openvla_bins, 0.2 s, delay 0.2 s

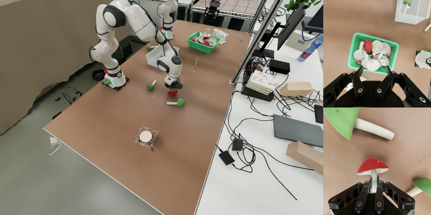R 91 -171 1152, -1 39 92, -100 6 -4, 18. L 521 -963 1406, -11 62 77, -89 -40 20, 80. Camera 874, -2 -59 -80

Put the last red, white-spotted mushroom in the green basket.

127 103 103 128 128 128 0 128 128 128 128 128 128 233
